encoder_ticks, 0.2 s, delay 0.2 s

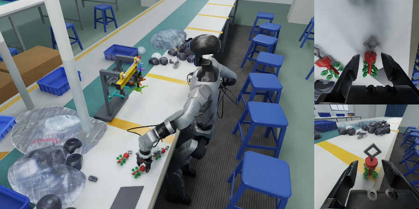R joints 43 -26 8 -20 36 -27 -59, 88 -376 58, 42 -87 -26, -90 -44 0, 53. L joints -51 93 -80 32 25 -43 -34, 200 403 18, 8 14 -99, -84 54 1, 46. Camera -34 966 893, 22 -75 -63, -96 -28 0
2539,1751,2139,1816,2460,1740,1376,53,1463,3112,1135,2411,2332,1554,1661,46

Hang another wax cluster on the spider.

2527,1746,2127,1836,2476,1738,1385,54,1464,3109,1134,2414,2338,1555,1666,0
